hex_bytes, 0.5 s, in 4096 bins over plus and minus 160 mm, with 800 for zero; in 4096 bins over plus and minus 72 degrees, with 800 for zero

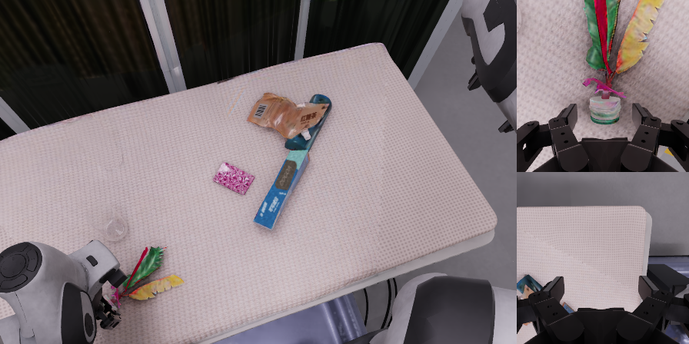R 393 563 398, 0 100 0, 34 0 -94, 85. L -316 849 115, 0 100 -1, 73 -1 -69, 64. Camera 893, 0 90 44, 100 0 0

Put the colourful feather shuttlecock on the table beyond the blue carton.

80080080080080080000A7F88018B48057FB800C5D
